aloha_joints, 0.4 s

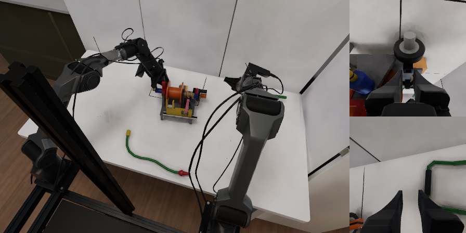R joints 1 123 -84 3 14 10, 551 -289 93, 64 3 -77, -13 -98 -15, 27. L joints -19 140 -123 -28 64 -106, 484 38 87, 7 -50 -86, 99 13 1, 18. Camera -159 -195 799, 55 16 -82, 29 -96 0
[-0.329, 2.450, -2.148, -0.497, 1.122, -1.847, 0.18, 0.025, 2.149, -1.471, 0.054, 0.243, 0.169, 0.27]

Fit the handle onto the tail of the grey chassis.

[-0.333, 2.460, -2.156, -0.486, 1.124, -1.857, 0.00, -0.036, 2.248, -1.611, 0.086, 0.392, 0.171, 0.33]
